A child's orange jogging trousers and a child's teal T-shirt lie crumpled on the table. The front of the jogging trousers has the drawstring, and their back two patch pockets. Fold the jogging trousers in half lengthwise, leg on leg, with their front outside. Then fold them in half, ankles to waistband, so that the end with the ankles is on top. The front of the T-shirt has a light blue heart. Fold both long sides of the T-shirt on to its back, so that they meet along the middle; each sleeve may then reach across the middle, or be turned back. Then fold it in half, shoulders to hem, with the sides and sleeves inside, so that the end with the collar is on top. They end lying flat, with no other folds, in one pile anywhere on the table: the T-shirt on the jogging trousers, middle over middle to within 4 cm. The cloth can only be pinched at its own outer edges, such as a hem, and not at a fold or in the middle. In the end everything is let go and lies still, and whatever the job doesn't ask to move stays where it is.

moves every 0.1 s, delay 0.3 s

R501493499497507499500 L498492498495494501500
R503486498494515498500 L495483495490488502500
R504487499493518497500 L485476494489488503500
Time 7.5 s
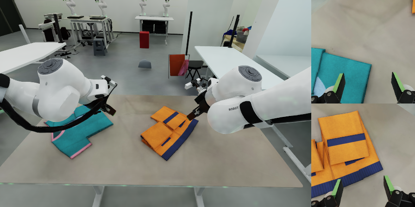C537 R552622387481586547577484562082e603507269 L446620388519586547585510448082e399507266

R505496501493517498500 L476479492490490503500
R505505504493517499460 L469488492492492501500
R505504506493517499460 L471487493494493501500
R504503505493517499460 L471487492495494500500
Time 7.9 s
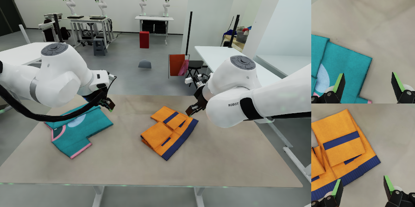C537 R553618386493591542589487543082e600507266 L440613385510592537592506461082e399508261

R504505505493517499465 L470488492494495500500
R504506506493517500475 L470488493494495500500
R504505506493518501485 L470488493494495500500
R504505505493517501494 L470488492495495500500
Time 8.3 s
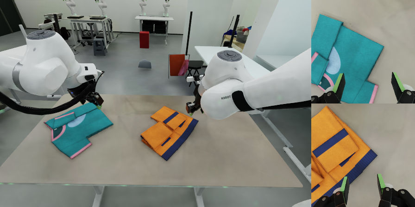C537 R555620387503595532597490521050e598507271 L428609382506595529595503469082e397508255

R503506505493516501500 L470488492495494500500
R501504504496510501500 L482492496497497500500
R502503503497508502500 L486493497497498500500
R502502501497510502500 L486494496497497500500
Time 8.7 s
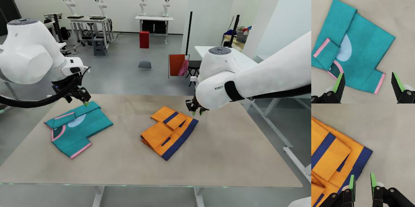C537 R557623389508597521600493496034e596507278 L415604379505597522597501477082e396509252

R502503502496510501500 L481492496496496500500
R501502504497506501500 L488494497
R502504504496510502500 L496498498
R504505504495516504500
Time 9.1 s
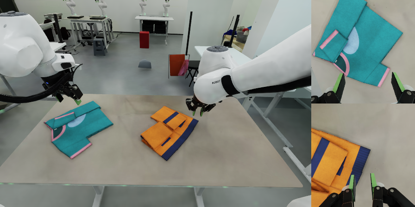C537 R558624390508598516598495484034e596508282 L409602378504598518598500482082e396509251

R503506505494516504500
R502505505495513504500
R502503503496510503500
R502503503497511503500
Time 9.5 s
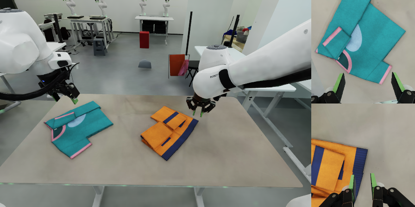C537 R559626392506600508594497466034e597508287 L408601377504598517598499482082e396509250

R503504503496513503500
R502504503497511503500
R501502503498505502500
hold
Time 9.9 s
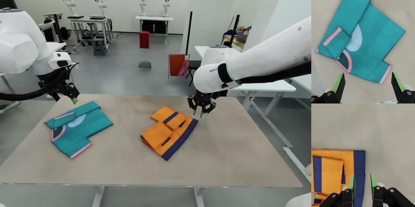C537 R560628393502600502587499450034e597509291 L408601377504598517598500482082e396509250

hold
hold
R499502500
R500506500
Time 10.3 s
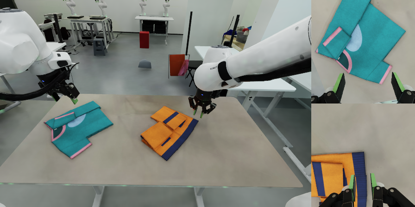C537 R560629393500600500584500446034e597510293 L408601377504598517598500482082e396509250

R500507501
R500507501
R501506501
R502506501
R501507501
R501507501
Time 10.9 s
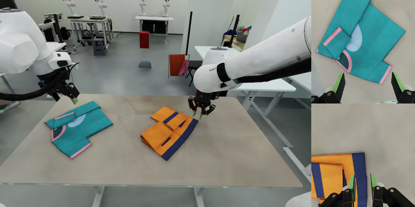C537 R560631393500600500584500446034e597510294 L408601377504598517598500482082e396509250

R501507501
R501507501
R502507501
R502506501
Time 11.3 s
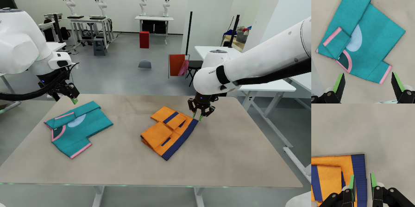C537 R560634393500600500584500446034e597511296 L408601377504598517598500482082e396509250

R501506501
R501507501
R501507501
R501507501
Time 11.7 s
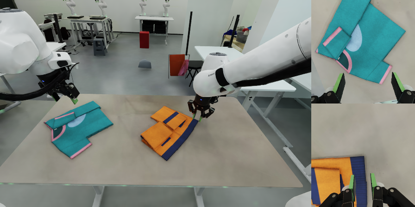C537 R560636394500600500584500446034e597511297 L408601377504598517598500482082e396509250

R501507501
R501506501
R501506501
R501506501
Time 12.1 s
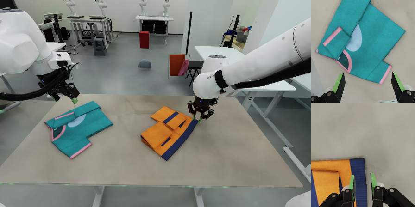C537 R560639394500600500584500446034e597512299 L408601377504598517598500482082e396509250

R501508500
R501508501
R500507501
R500507501
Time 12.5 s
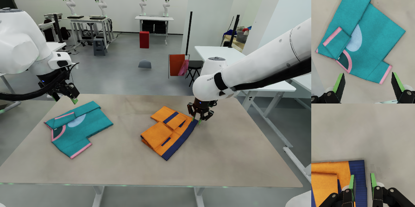C537 R560641394500600500584500446034e597512300 L408601377504598517598500482082e396509250

R500508500
R501508501
R500500500
hold
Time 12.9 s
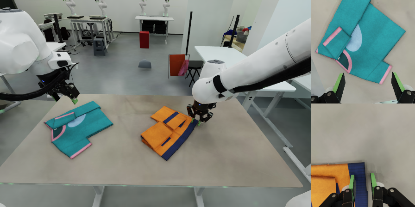C537 R560644394500600500584500446034e597513302 L408601377504598517598500482082e396509250

hold
hold
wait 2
R500501500500500500466
R500501500500500500466
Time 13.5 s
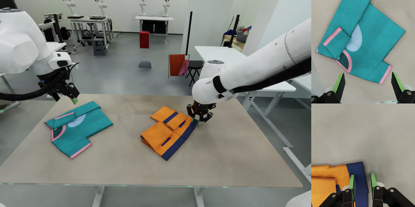C537 R560644394500600500584500446034e597513302 L408601377504598517598500482082e396509250

R501502499500500500469
R502502499500500500478
R499502501500500501487
R499502501500500501487
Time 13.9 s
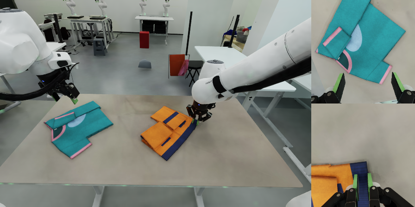C537 R560643394501600500584499446013e597513302 L408601377504598517598500482082e396509250

R499502501500500501487
R500502501
R500502501
R500502501
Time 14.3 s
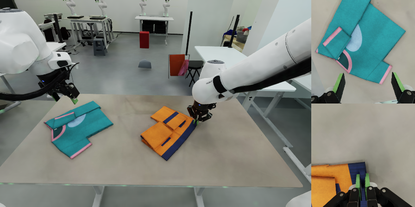C537 R560644394500600500584500446013e597512301 L408601377504598517598500482082e396509250

R500502501
R500502501
R500502501
R500502501
R497487501502501500490
R495472501504503500490
R494460500505504500490
R497476497503502500490
R498480499503503500490 L506492502501505499463
R496475501503504500490 L512485504503510498463
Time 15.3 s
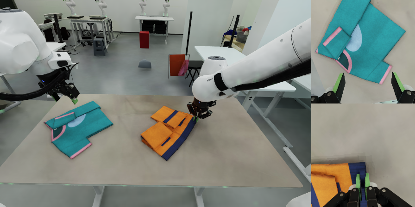C537 R559634394500600504582502443013e597511296 L408601377504598517598500482082e395510250

R494460500505504500490 L516480504503513497466
R496475497502502500490 L509490501501508499476
R497480499503503500490 L509490502501507498486
R496476501504504500490 L512487504502510498500
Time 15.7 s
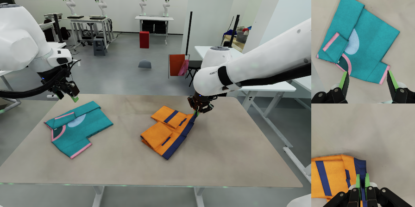C537 R557623394501600509579505439012e597509288 L412596379507598520595499470059e394510249

R494460501506504500490 L516481505503513497500
R497475497502502499490 L509488502501507498500
R497479500502503499490 L509489502501507498500
R496475502504504500490 L512486503502511498500
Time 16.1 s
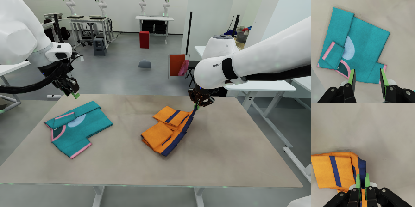C537 R555612394502599515576508436012e597507281 L417591380512597522590498457045e392510248

R493460501506505499490 L517481504502513496500
R497476496503503499490 L509489501500507498500
R496479500503503499490 L509490502500507498500
R496475502504504500490 L513486504502511498500
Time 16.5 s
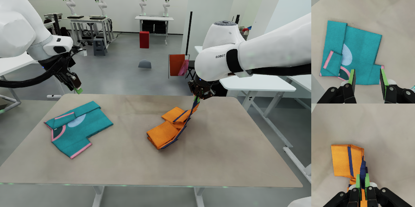C537 R553601393503598520573511433012e597507274 L422585381519596523583497445045e390510249

R493461501506505499490 L517480505502513496500
R496476497503503499490 L509489503500507497500
R496479500503504498490 L509490503500507497500
R495474502504505499490 L513487505501511497500
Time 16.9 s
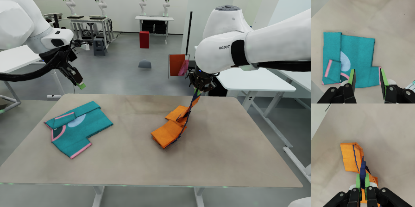C537 R551590393505597525569515429012e597507269 L426579382525594522575496434045e388510250

R492461500505506498490 L517481505501513496500
R497476497503503499490 L510489504500508498500
R497479500503503498490 L510490503500508498500
R495474502504505499490 L513486503501511497500
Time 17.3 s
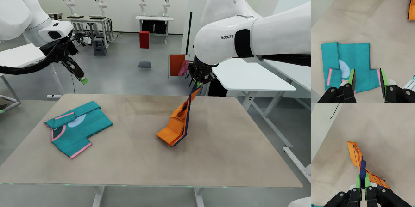C537 R548579393508595530565518426012e596507265 L431574383531593520565494424045e387510252

R491461500506506498490 L516480505501512496500
R496476498503504498490 L509488505500507498500
R497479500503504498490 L510490503500508497500
R495474502504506498490 L513486503500511496500
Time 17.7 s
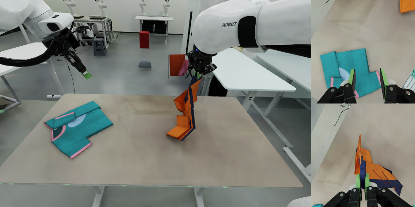C537 R546568393512593535560521423012e596507263 L436568384537591517554493416045e386509256

R490461500506506498490 L516480505500513496500
R494477498503504498490 L510488505500508498500
R496479501503504498490 L511489504499508497500
R494473502505506498490 L513486503500511496500
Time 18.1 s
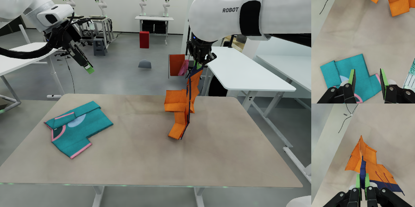C537 R543557392517590539555525420012e595508262 L440563385543590512541492409045e386509260

R488461499506507497490 L516480505500513496500
R494477498503505498490 L510488504499507498500
R494480501503505498490 L510489503499507498500
R493474503505507497490 L513485503500511497500
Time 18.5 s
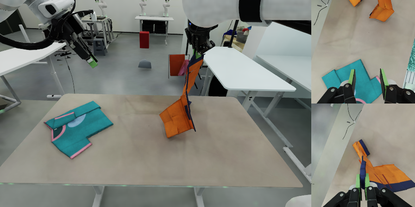C537 R540546391522587544550529418012e593508263 L446557386548588506528491404045e388508265

R487462498506508496490 L518480505499513496500
R492477498503505498490 L510488505499508497500
R493479502504505498490 L509488504499508497500
R491474502506508497490 L512484502499511496500
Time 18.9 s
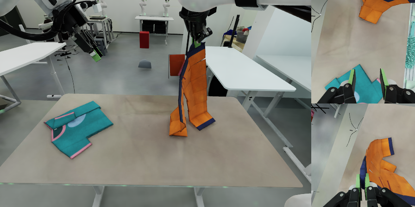C537 R537535391529583547543532416012e591508267 L451552387551586498514490402045e390508271

R486465498506509496490 L516481505498512497500
R492477499503506497490 L511489506499508498500
R495484502502504498490 L508491503499507498500
R495484500503504498490 L506490500499507497500
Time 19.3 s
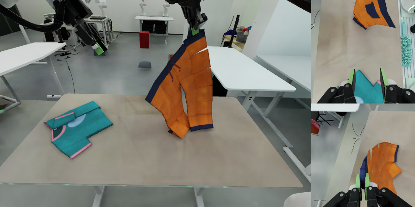C537 R533525390537579549536537414012e590508274 L455546388554583490500488401045e394508278

R493481498503505498490 L508490502499506498500
R494486499502504498490 L508493504500505499500
R496490501501503499490 L505494502500504499500
R497490500 L504494501499504499500
